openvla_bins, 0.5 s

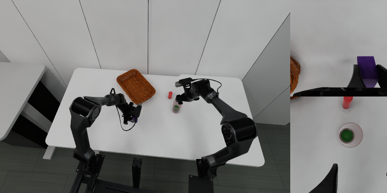R 230 23 944, -6 33 94, 96 -23 14, 70. L -73 140 1022, 34 59 73, -21 81 -55, 29. Camera 1012, -2 -55 -83

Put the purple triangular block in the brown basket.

128 128 128 128 128 128 180 128 128 128 128 128 128 44
